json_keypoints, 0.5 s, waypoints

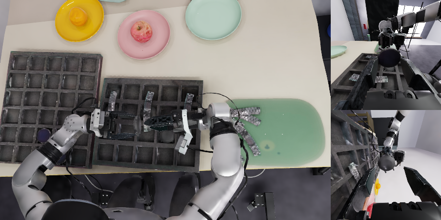R 271 -45 138, -12 99 -1, 1 1 100, 64. L 272 9 131, -1 -100 -4, -100 1 5, 47. Camera 147 -203 867, 22 16 -96, 2 -99 -16
{"right": {"points": [285.3, -163.8, 139.9, 270.8, -45.3, 96.2, 271.6, -44.1, 180.4]}, "left": {"points": [273.2, 128.4, 136.1, 238.9, 8.7, 132.7, 305.8, 8.4, 129.0]}}

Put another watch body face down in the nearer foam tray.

{"right": {"points": [286.6, -165.5, 141.2, 272.2, -46.8, 97.5, 273.5, -45.8, 182.4]}, "left": {"points": [275.3, 128.3, 142.3, 245.8, 8.5, 141.1, 302.7, 8.0, 140.0]}}
